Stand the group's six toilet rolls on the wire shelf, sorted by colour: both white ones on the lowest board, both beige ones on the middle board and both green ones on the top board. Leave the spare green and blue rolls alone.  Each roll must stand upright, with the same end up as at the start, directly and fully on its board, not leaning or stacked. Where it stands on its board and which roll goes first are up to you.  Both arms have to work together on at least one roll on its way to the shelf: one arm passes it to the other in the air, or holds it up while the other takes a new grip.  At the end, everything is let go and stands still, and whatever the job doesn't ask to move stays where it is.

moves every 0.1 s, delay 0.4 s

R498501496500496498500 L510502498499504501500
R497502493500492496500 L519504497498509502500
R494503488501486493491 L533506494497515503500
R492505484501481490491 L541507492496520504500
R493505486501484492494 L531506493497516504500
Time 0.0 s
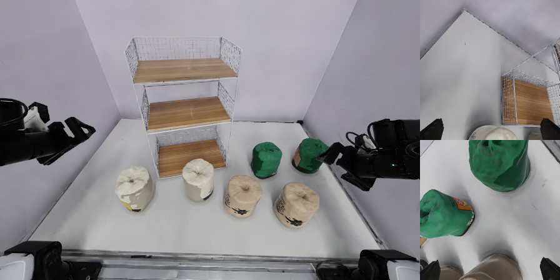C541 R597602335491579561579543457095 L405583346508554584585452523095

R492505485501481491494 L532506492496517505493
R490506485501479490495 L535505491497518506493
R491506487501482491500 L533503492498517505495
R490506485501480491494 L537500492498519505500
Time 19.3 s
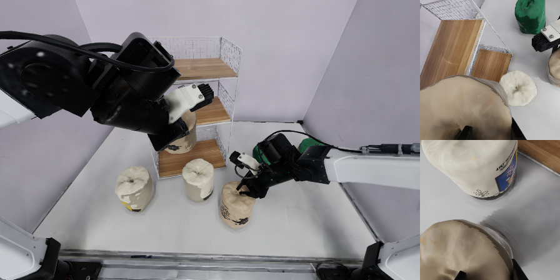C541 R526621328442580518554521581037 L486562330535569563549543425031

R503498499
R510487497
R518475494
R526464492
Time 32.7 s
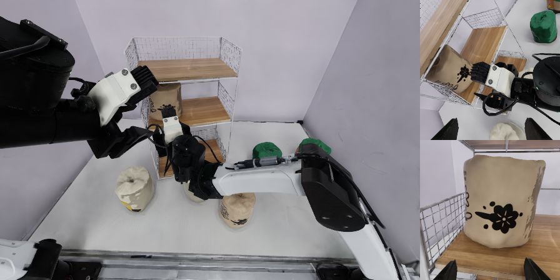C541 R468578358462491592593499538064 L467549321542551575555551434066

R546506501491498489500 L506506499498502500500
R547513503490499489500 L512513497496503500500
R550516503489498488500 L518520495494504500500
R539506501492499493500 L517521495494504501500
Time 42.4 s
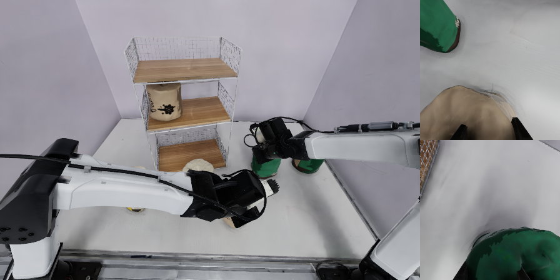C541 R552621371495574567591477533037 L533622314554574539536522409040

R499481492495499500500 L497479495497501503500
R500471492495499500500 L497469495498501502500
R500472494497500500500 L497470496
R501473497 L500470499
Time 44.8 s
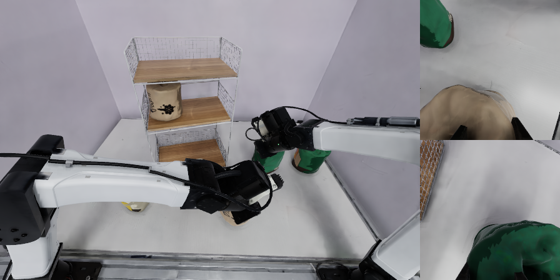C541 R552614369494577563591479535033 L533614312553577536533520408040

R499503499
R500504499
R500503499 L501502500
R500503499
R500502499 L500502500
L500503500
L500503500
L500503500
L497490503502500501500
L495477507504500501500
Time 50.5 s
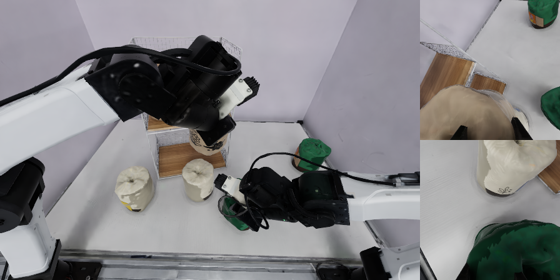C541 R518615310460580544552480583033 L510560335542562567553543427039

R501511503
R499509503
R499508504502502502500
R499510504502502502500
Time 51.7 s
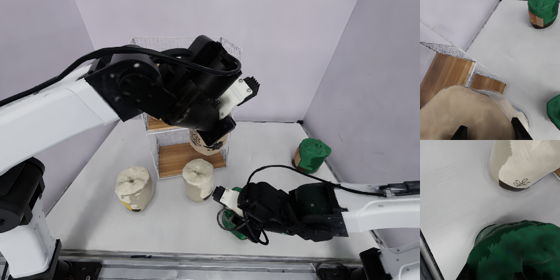C541 R518621307460581543549479585033 L510560335542562567553543427039

R502505501
R502505500
R503505500
R503505500
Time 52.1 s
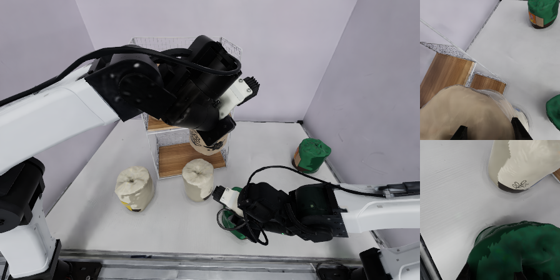C541 R518621307459580544549479584033 L510560335542562567553543427039

R503505499499500498514
R503505499499500498509
R503504498499500498511
R505503498
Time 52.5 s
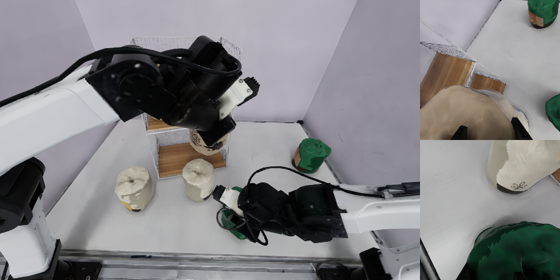C541 R518621307458579544550479584033 L510560335542562567553543427039

R505503497498499498507
R505503497
R510491491
R515479486
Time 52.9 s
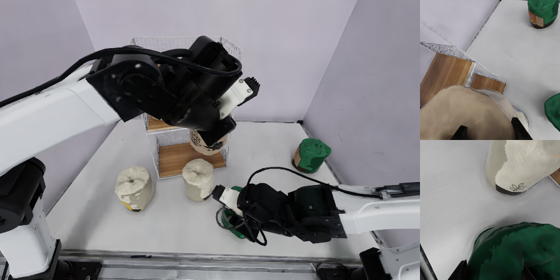C541 R517621308458579545551479583046 L510560335542562567553543427039

R521467481
R522457479
R513454487503501507500
R504455496508502514500
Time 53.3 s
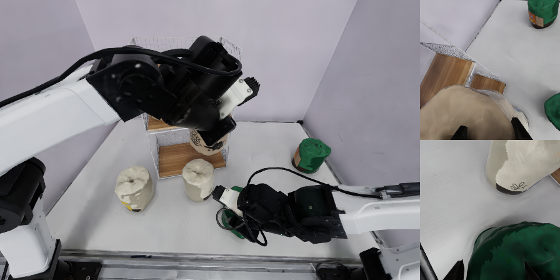C541 R518621307459579545550479584050 L510560335542562567553543427039

R497458506512505520500
R492462512514506523500
R484461517515508527506
R478456521516509530506
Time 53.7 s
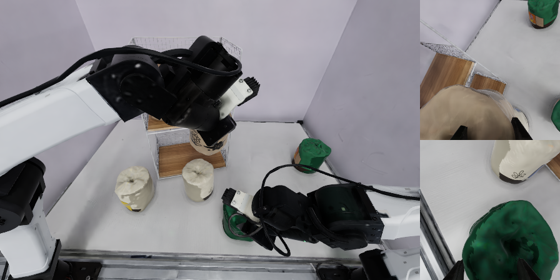C541 R524614301459580543549480585051 L510560335542562567553543427039

R474451522516510533506
R474447523516511535500
R474444523515512536500
R476443524514512536500
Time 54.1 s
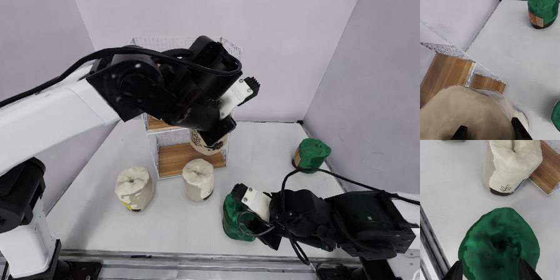C541 R524609302450569552555478581054 L510560335542562567553543427039

R477442523513513536505
R479445523513513536505
R482445524512514536506
R484445523511514536500
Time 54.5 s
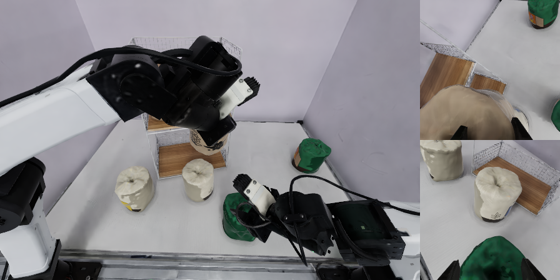C541 R519603308442550564566483573058 L510560335542562567553543427039

R487443524510514537500
R489443523510514537500
R495450518508511530500
R497451518507511529500
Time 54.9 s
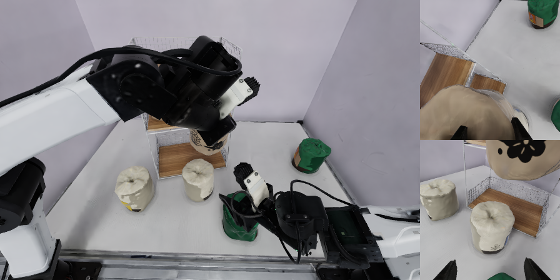C541 R514596313439531573575492566064 L510560335542562567553543427039

R499450518507510528500
R498452519506510528500
R499457515505507523500
R500458514505507522500
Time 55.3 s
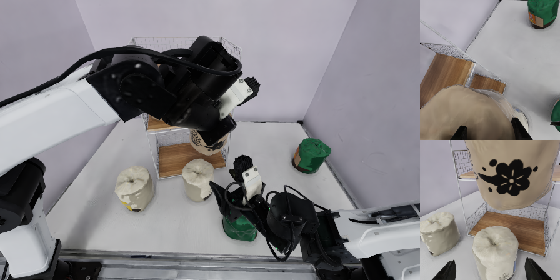C541 R508590317442510581581507558065 L510560335542562567553543427039

R501460513505506520500
R499463514505506519500
R499466514505506518500
R499466513505506518500
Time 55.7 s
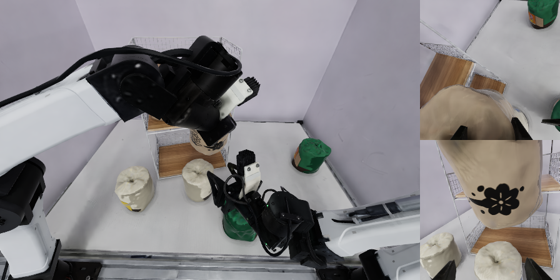C541 R507586321447500585583518553065 L510560335542562567553543427039

R500466513505506518500
R501468510504504515500
R503470508504503512500
R503472506503502510500
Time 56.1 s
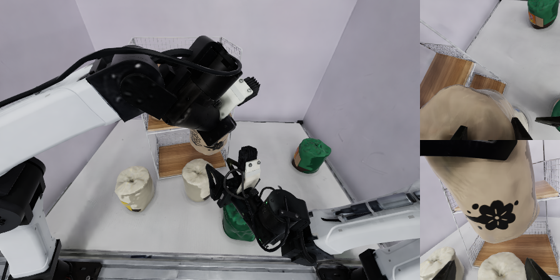C541 R506583323451493587583525549065 L510560335542562567553543427039

R502473505503502509500
R502475505503502508500
R502475505503502508500
R502478504503502507500
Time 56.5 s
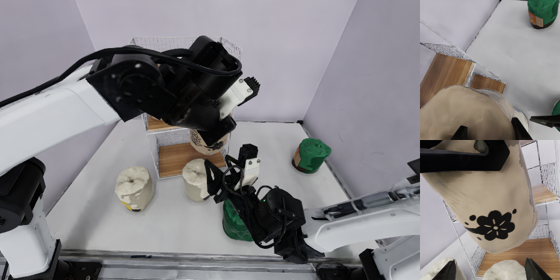C541 R506582325454489588583530548065 L510560335542562567553543427039

R502486503502501504500
R501493501
R501497500
hold
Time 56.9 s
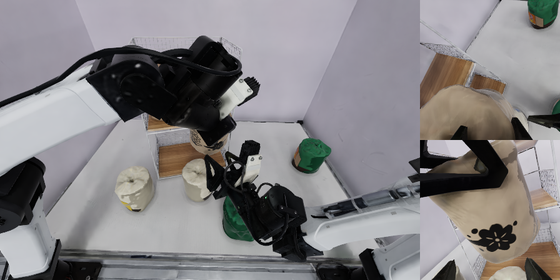C541 R506578326455485588582534547065 L510560335542562567553543427039

hold
hold
hold
hold
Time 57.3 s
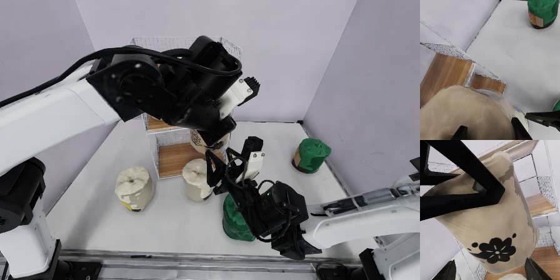C541 R506576326457483589581536546065 L510560335542562567553543427039

hold
hold
R499502500
R498503500
R498503500
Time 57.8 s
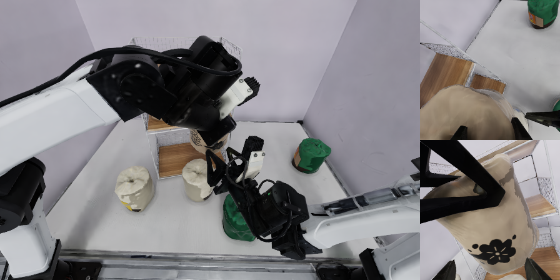C541 R507575326457483589581536546065 L510560335542562567553543427039

R496503508 L498499508
R494502517 L496498517
R492501524 L494496524
R490503526 L495496527
R486509525 L497497526
R484513524498497498500 L499500524501503502500
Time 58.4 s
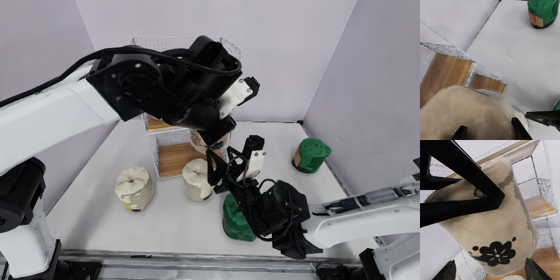C541 R507575327457482589581536546065 L510560335542562567553542427039

R484514525498497498500 L499501523501504502500
R485512525498497499500 L498500523500503502500
R485511525498497499500 L498499524500503501500
R485511526498497499500 L499498524500503501500
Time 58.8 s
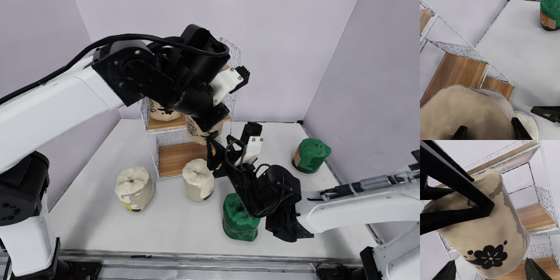C541 R506572336460481589582536545065 L507558345541561568556542429039

R485511526498497499500 L497503521499504503500
R486512526498497499500 L497504519499504503500
R486513526498498499500 L497506514500503503500
R486513526498498499500 L498510508499503503500
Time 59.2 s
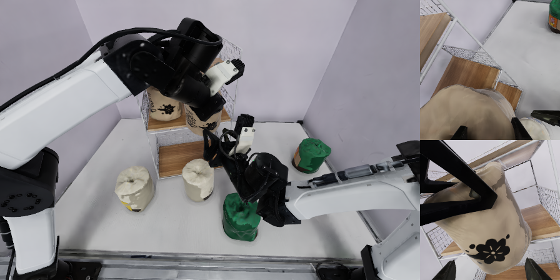C541 R504572344459481589582535545065 L505557353541560568557542429039

R487513517497498500500 L501509501499503503500
R490513509497497500500 L503509498499503502500
R492512502497497500500 L502505497500503501514
R493511501498498500500 L502504496500502501510
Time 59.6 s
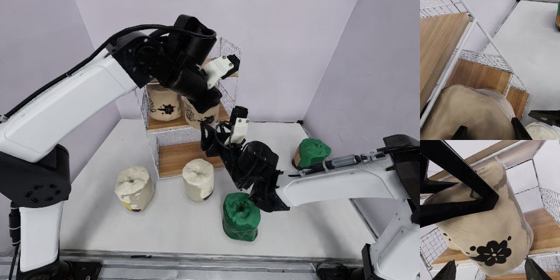C541 R502572352459481589582535545065 L504557360541560568556542429039

R495511501 L501500495500502501510
R495510502 L499499493
R496509501 L496489486500502501505
R497506501 L493480480
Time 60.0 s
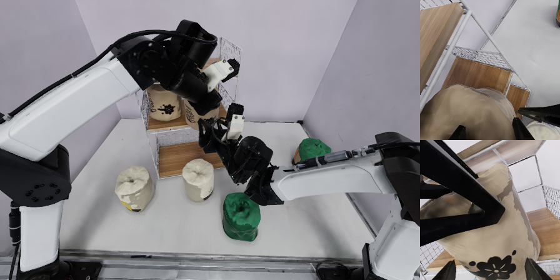C541 R501572355458482589582535545065 L504560361541561567555543428046

L486478468502501499505
L483481459504501498500
R500497500 L483497458503501501500
R500496505 L482488458505500497505
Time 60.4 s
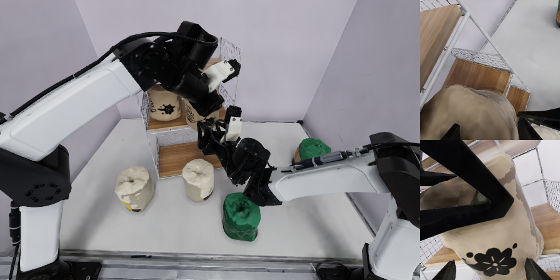C541 R500575356458484589582535545065 L504559361541561568555543428053

R500496511 L482481461507498493505
R500500500 L500500500500500500500
R500500500 L500500500500500500500
R499502497 L504505508
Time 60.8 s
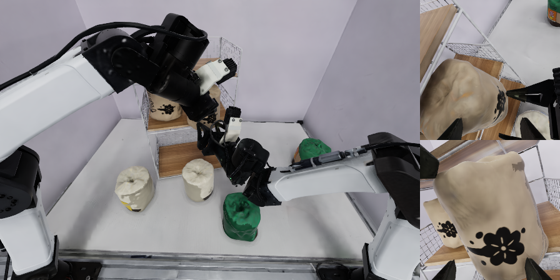C541 R499575356457484589581536546066 L500555350543560568552545427058

R501502498 L499521499497501506500
R501502498 L499516494497502505500
R501503503 L494516480498501504500
R502503508 L488517467499501504500
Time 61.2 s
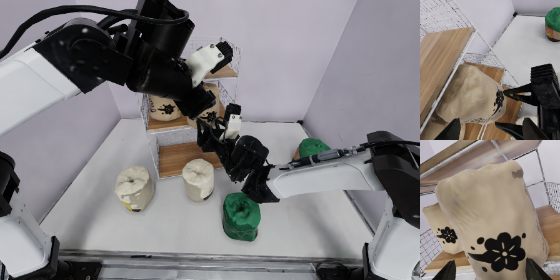C541 R499574358458482589581537546066 L499548347547552571556545430061

R502504510 L483516458500500503500
R501503514499501497500 L479501453503499499505
R501502516500502496500 L476489456506498495505
R500501517500502495500 L475488458507497495500
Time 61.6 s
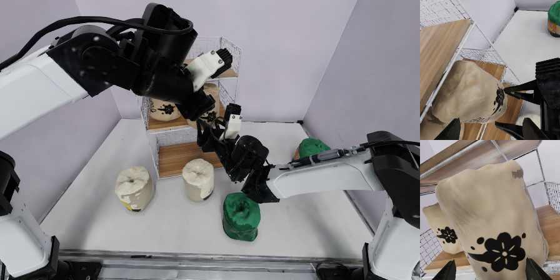C541 R499574358458482589581537546066 L499552346545555571554546430061

R499503512500501495500 L480494470505496496500
R499503515501504490500 L487500485503496498500
R499502519503507485500 L492506497501495500500
R499500525505509481500 L496512500499496503500
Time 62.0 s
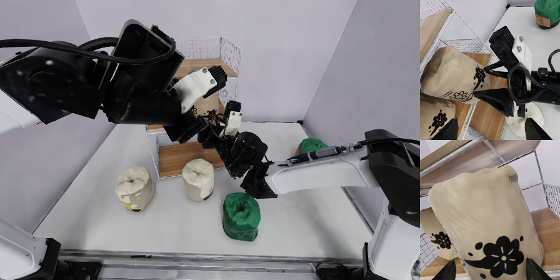C541 R500573361459482589582537545066 L494553332547553570552548429066

R501501527506511479500 L496512500499497503500
R503503521505510482500 L496512500499498503500
R504504519504509483500 L497512500499498504500
R505505517503509485500 L497511499499498503500
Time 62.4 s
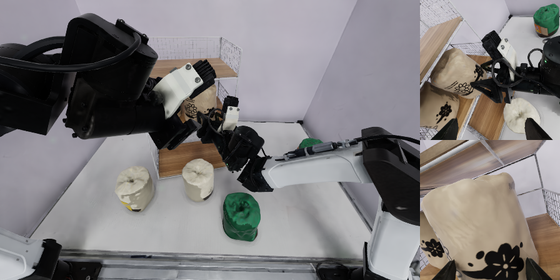C541 R499572366461482590584532543066 L491549326550547573555548432066

R505505514502508487500 L497506499
R506506515500507490500 L498506499
R506506514499505492500 L499505498
R506506514499505494500 L499503498
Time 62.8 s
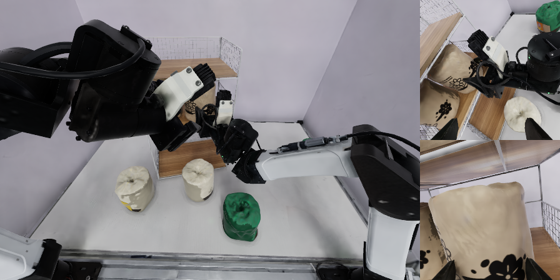C541 R498570371463481591589520540066 L491550326548548574555549432066

R506506515499504495500 L500503498
R506506514499504495500
R505505514499503495500
R504505511499503495500
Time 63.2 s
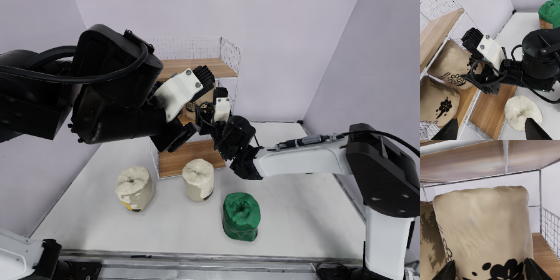C541 R498569374465481592592513537066 L490551327546548575556549433066

R504505508499503495500
R503506505499502496500
R503506504499502496500
R503506504499502496500
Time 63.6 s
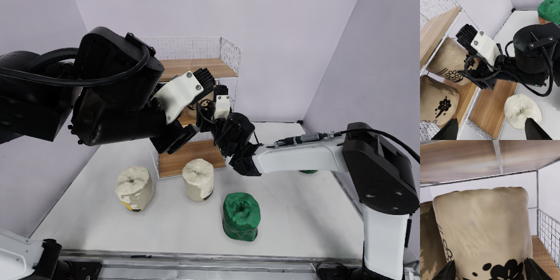C541 R498569377467481592592513536066 L490552326546549574556549433066

R503506504499502496500
R503506504499502496500
R503505504499502497500
R503504503499502497500
R502503502
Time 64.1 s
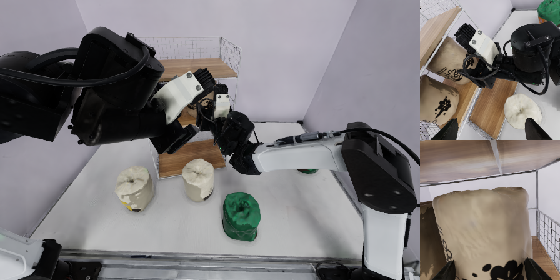C541 R498569378467482593593512536066 L490552326546549574556549433066

hold
hold
hold
hold
